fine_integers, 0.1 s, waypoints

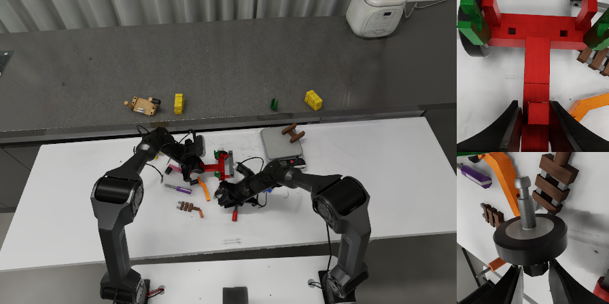R 256 24 49, -12 73 -67, -12 -68 -72, 20. L 392 104 54, 0 -50 -87, -100 0 0, 20. Camera -98 10 933, 53 -1 -85, -5 -100 -2
25631,2424,4926,-23167,811,2026,2031,39214,10423,5414,19258,-19264,5166,1989

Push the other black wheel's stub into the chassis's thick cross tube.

26413,2184,5102,-23168,752,1990,0,39283,10380,5497,19188,-19350,5114,0
